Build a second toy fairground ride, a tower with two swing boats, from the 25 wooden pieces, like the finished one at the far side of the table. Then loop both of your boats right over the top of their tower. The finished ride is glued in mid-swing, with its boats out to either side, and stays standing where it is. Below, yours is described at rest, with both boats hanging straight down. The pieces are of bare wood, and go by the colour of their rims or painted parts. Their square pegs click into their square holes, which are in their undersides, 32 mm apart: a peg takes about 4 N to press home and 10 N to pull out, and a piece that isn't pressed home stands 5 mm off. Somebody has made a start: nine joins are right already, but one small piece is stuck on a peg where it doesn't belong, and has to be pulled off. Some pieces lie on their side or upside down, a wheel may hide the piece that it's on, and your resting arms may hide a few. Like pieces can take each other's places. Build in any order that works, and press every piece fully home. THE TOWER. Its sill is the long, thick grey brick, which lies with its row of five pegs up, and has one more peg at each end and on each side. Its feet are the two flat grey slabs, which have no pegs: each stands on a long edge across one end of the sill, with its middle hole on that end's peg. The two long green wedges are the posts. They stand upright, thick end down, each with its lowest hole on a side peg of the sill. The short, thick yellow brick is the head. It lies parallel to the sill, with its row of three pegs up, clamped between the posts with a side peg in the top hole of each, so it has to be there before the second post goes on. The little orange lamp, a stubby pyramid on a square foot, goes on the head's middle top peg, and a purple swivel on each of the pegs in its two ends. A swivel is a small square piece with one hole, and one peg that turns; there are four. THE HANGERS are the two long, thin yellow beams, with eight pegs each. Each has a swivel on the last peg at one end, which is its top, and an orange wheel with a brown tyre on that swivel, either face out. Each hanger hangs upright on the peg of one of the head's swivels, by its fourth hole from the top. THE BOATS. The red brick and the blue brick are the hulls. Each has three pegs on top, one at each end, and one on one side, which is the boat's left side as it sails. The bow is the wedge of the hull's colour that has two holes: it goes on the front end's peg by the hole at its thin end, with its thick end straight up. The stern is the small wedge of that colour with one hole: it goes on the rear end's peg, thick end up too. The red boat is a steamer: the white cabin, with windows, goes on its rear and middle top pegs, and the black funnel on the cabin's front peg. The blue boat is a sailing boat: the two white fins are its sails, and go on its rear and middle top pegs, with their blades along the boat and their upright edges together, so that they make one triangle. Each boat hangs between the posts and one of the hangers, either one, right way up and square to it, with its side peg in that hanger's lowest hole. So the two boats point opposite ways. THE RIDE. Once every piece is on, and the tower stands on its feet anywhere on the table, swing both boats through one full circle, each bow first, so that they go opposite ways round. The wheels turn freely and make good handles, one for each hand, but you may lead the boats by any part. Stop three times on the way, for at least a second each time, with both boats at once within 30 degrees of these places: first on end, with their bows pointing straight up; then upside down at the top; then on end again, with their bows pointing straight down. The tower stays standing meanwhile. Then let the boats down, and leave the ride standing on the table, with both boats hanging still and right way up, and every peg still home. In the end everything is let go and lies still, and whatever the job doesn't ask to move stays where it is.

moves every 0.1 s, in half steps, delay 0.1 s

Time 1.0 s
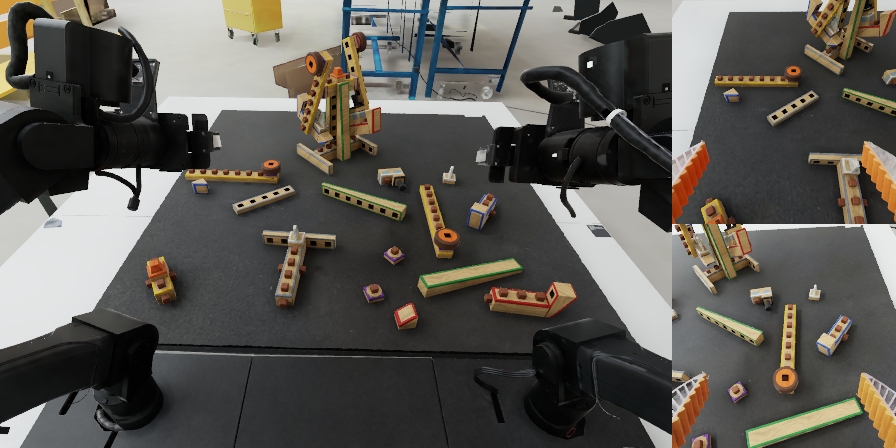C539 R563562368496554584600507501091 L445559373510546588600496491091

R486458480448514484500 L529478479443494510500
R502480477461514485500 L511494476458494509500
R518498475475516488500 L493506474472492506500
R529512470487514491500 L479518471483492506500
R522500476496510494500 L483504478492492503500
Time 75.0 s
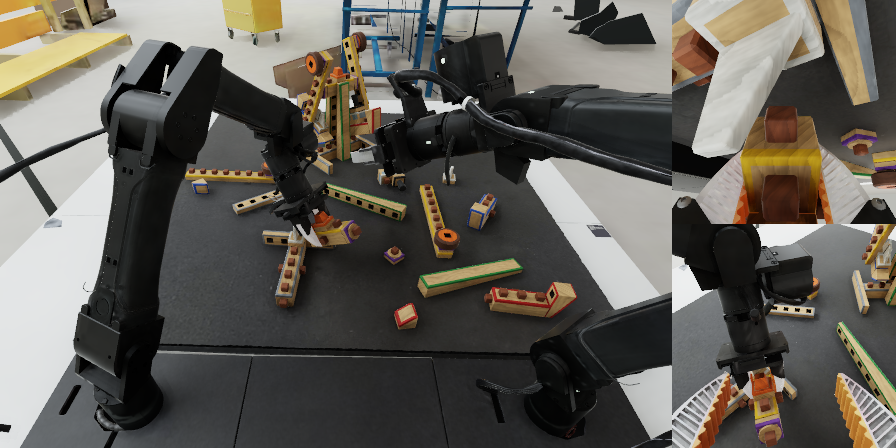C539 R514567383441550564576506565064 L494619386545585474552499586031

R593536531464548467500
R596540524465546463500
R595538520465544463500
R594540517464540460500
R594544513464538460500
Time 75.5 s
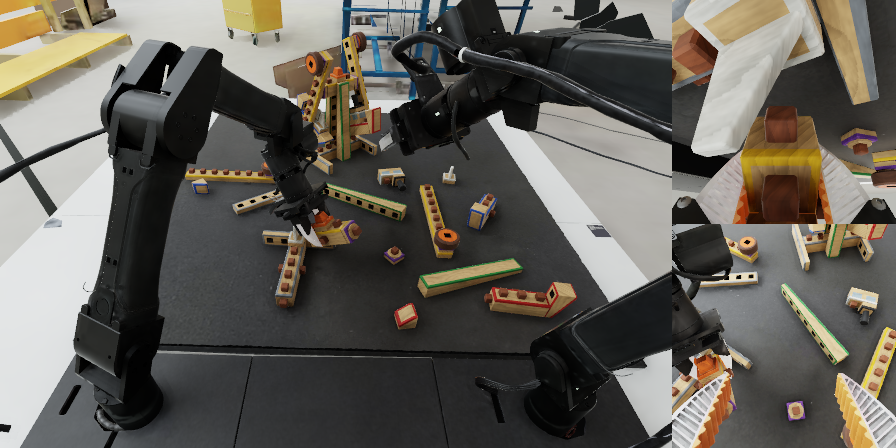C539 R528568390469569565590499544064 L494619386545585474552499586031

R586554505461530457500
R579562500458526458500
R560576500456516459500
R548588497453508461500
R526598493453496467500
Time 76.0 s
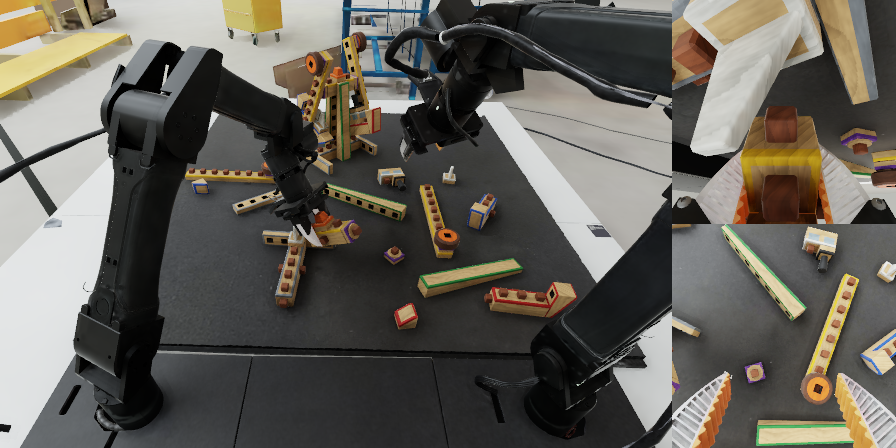C539 R538576395494586551593487533064 L494619386545585474552499586031

R512600490454490474500
R507586488462488481500
R497582486466486489500
R488584482466482493500
R479588481465482495500
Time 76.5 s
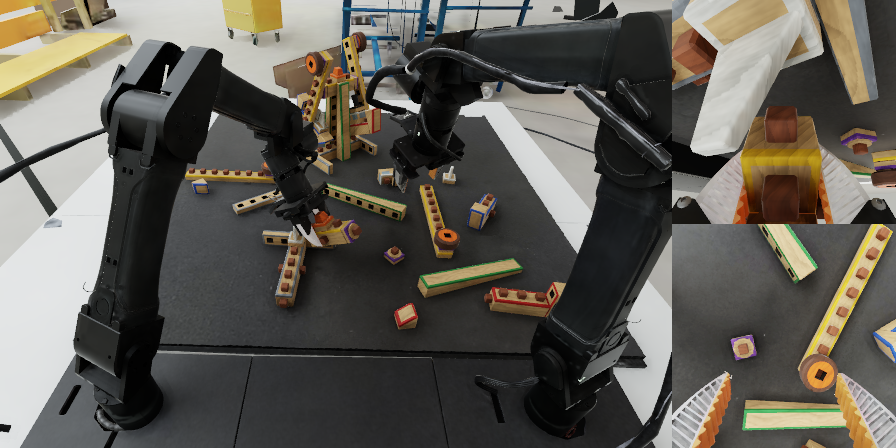C539 R538593396503595532589483542064 L494619386545585474552499586031

R474594477464480499500
R473594475463480501500
R470594473464480503500
R474568477473484503500
R476570480479486505500
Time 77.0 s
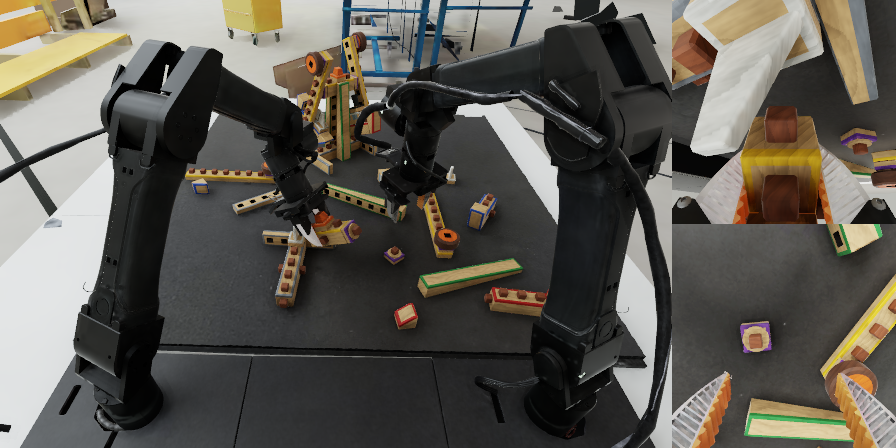C539 R535610394504599513584490553064 L494619386545585474552499586031

R479574481483490506500
R480596479481490505500
R489586474480492501500
R494562472483494500500
R495534474489496502500
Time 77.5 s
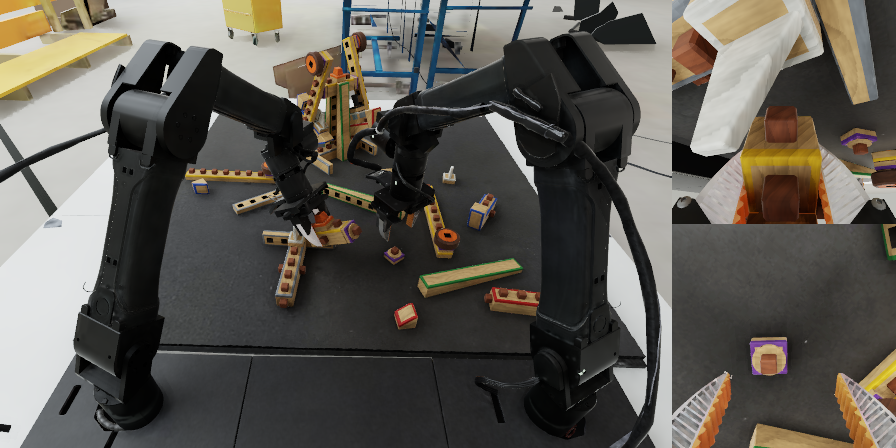C539 R532621394502600508581494558064 L494619386545585474552499586031

R499524474489498502500
R501524470487498501500
R501524470487498501500
R501524470487498499500
R503524471487498499500
R503524469487498499500
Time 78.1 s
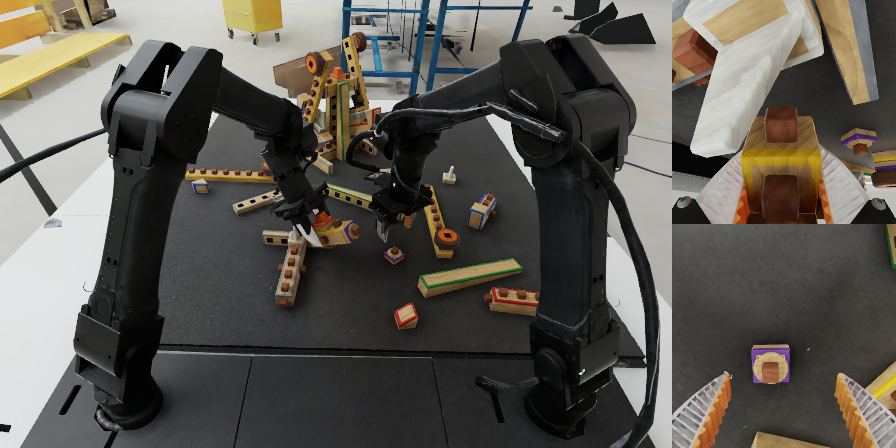C539 R531622394501600509581494559064 L494619386545585474552499586031

R503524469485498499500 L498470506506500496490
R503524469485498499500 L494440510512502492490
R503522469485498499500 L491416513515502489490
R503522469485498499500 L488390510519502484490
R503522469485498499500 L487370506522504483490
R503522469487498499500 L491388501518504486490
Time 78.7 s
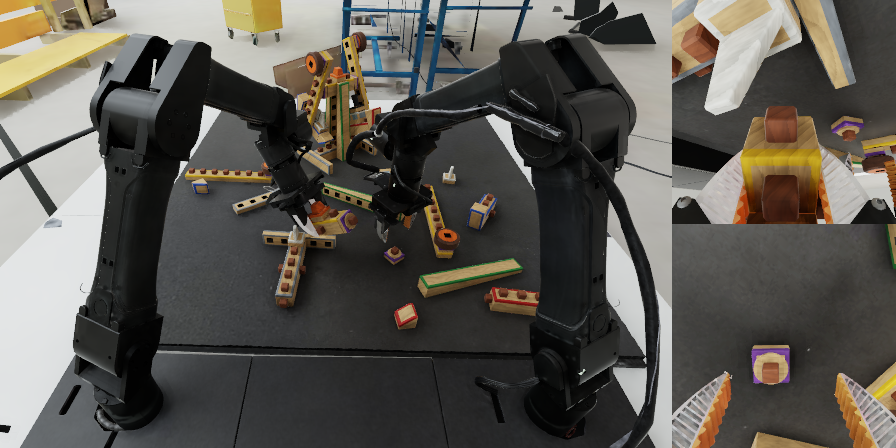C539 R531622394501600509581494559064 L492613388548585478551493585031

R503522469485498499500 L491396496518504488490
R504522472487500499500 L489404489516504487490
R503518475487500499500 L484398485518504488490
R503518475487500499500 L482386486522504487490
R503518475487500499500 L480380484525506486490
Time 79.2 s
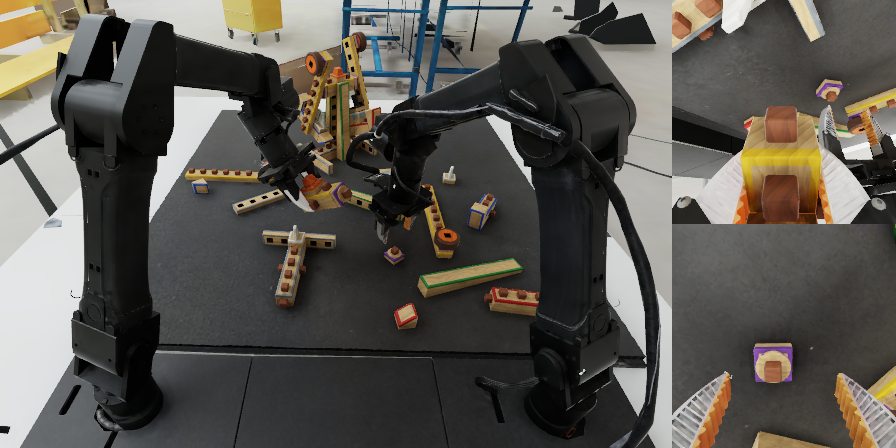C539 R531622394501600508580495559064 L490598389553583485552482584031

R503518475488500498500 L476382480526506489490
R505518476488500498500 L470386473525506490490
R505518476488500498500 L464390467526506493490
R505518476488500498500 L467404468525506497490
R505518476488500498500 L459412463527508502490
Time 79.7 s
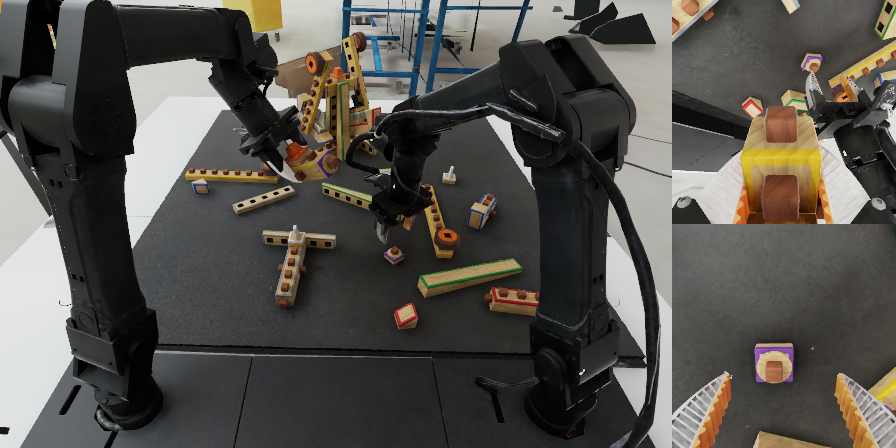C539 R531622394500600508580495559064 L485581387557582494552469580031

R505518476488500498500 L450418457531508510490
R505518476490500498500 L436420454533508515490
R506514479490500498500 L447438465529506513490
R505508482492500499500 L440448466531504519490
R502504488 L437458469532502523490
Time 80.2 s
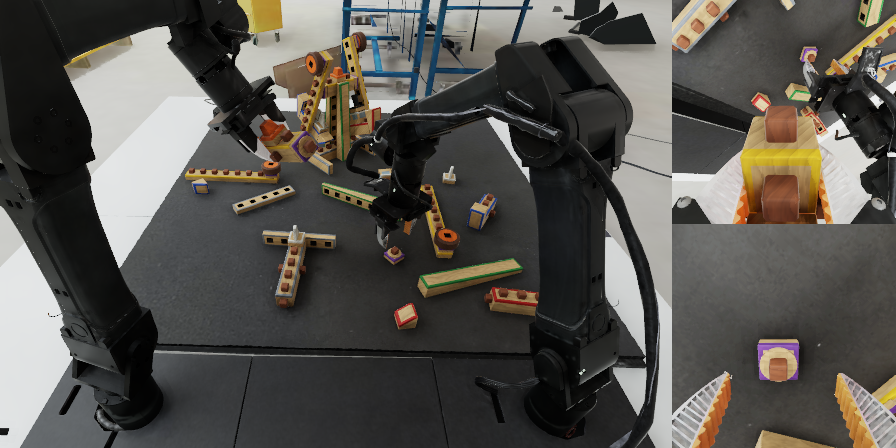C539 R531624392501600505580497559064 L477568380555584504556460573031

R504504489 L433460468533502526490
R504504489 L448472474526502521490
R504504491 L451480483527496519490
R504504491 L455488494528492517490
R504504491 L453488499530490516490
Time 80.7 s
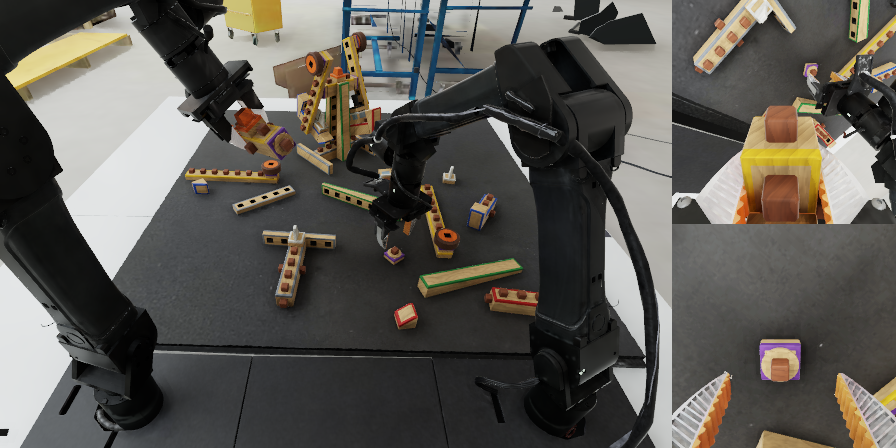C539 R531624392500600504580497559064 L469562376547587515560456567031

R504502491 L461482506532492512490
R504502491 L468480518535492509490
R504502491 L475482527533490508490
R503502493 L476482529536490507490
R503502493 L477480532536488505490
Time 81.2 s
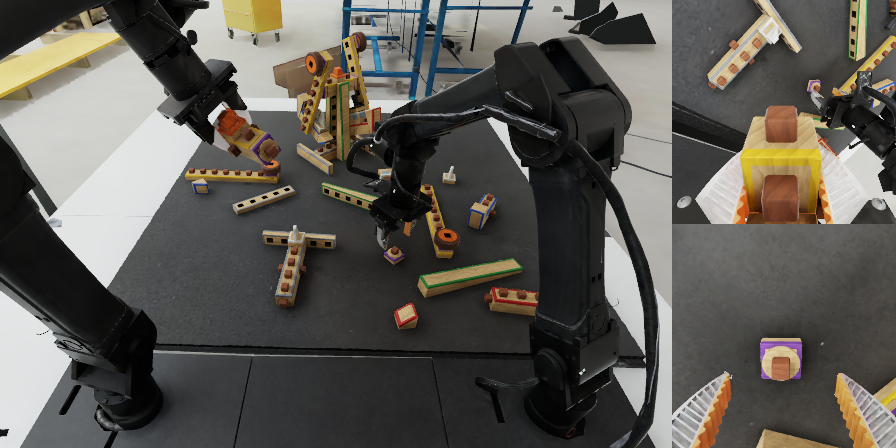C539 R531624392500600504580497559064 L464560374542588525560453565031

R503502493 L476478529536486505490
R503502493 L480476531535486505490
R503502493 L483478528529488503490
R503502493 L487482527525490503490
R504502495 L489484524521492502490
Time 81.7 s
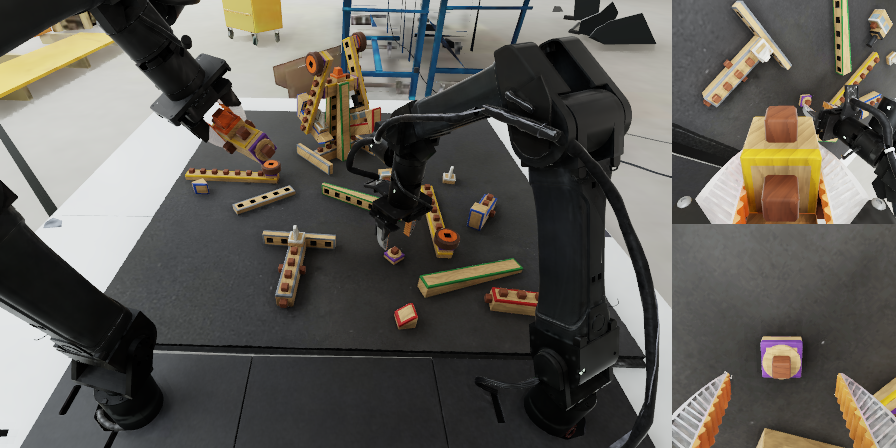C539 R531624391500600503580498559064 L462559376539585534558448563031

R503502497 L490484522521492502490
L490486520519492501490
L490486520519494501490
L491484518518492503490
L491484518518494503490
L491484518518494503490
L491484518519494501490
L491484518519494501490
L491484518519494501490
L493484519519494501490
L494484517519494501490
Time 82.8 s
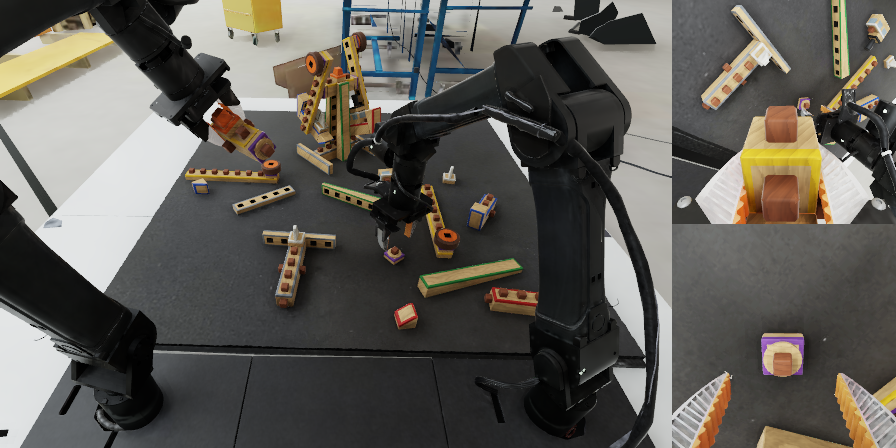C539 R531625391501600502580498559064 L462559376539585535558448563031

L494484517516494502490
L494488517516494502490
L494488517515496501490
L496488516515496501490
L496486516515496501490
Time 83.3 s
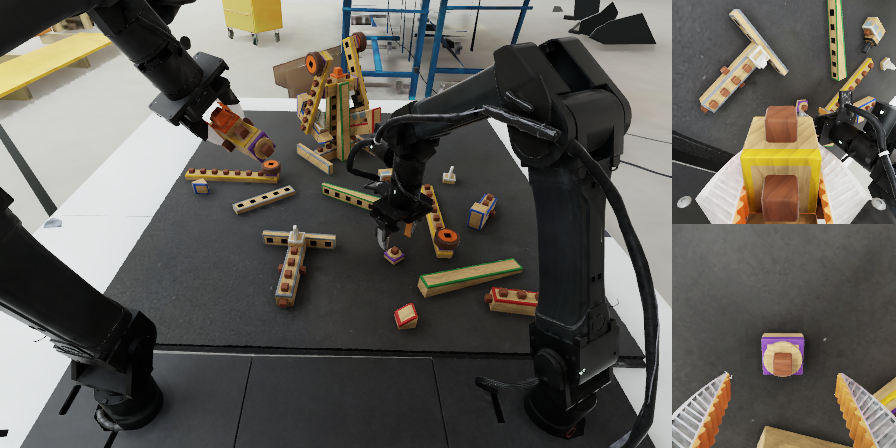C539 R531625391501600502580498560064 L461559376539585537558447562031

L496488516515496501490
L496488516515496501490
L496488516515496501490
L496486516515496501490
L496488516515496501490
L496488516515496501490
R498506499501500498482 L496486516515496501490
R498512499501502498482 L497488514515496501490
R499512502501502498490 L497488514515496501490
R496514505 L497488514515496501490
R495514509503502499500 L497488514515496501490
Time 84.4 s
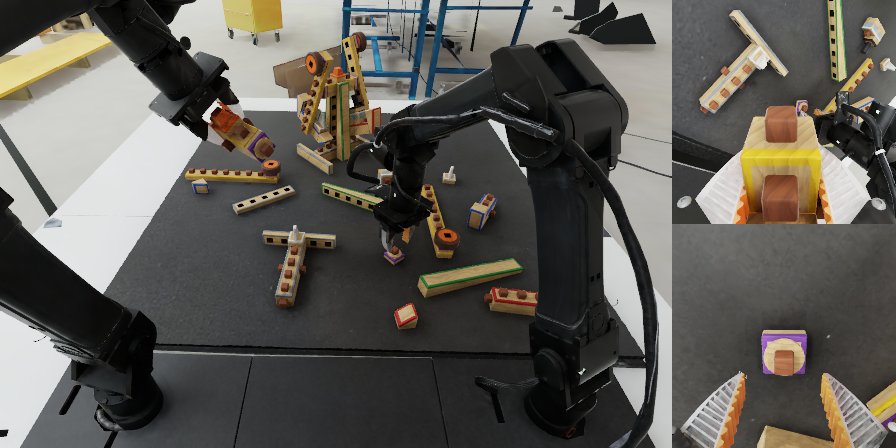C539 R532626389502600500580498560047 L461559377539585537558447562031

R495512509 L497486514515496501490
R494512510 L497488514513496501490
R493510512506504500500 L498490512509498499490
R492508516508502501500 L500496511
R491504518508502501500 L502496507
